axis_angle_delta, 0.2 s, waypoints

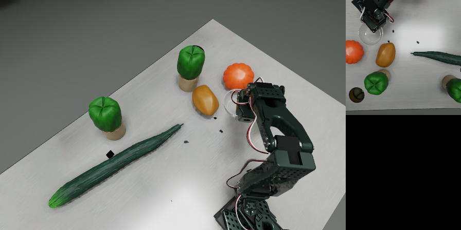R 164 -164 59, 14 -13 -98, -63 75 -19, 4. Camera 74 139 553, 34 -30 -89, -64 -77 2

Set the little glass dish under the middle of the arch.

position: 0.2 -0.2 0.9; rotation: -0.71 -0.71 -0.01 0.6; gripper: 0.0
